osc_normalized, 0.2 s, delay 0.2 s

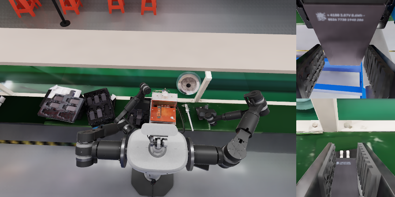R 521 -461 88, 79 -2 -61, -2 -100 1, 21. L 393 143 162, -49 11 -86, -10 -99 -7, 41. Camera -175 31 1445, 49 3 -87, 5 -100 -1

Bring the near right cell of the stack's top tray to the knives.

[0.000, 0.000, 0.000, 0.000, 0.000, 0.000, 0.49, 0.016, -0.113, -0.013, -0.029, -0.005, -0.027, 0.30]
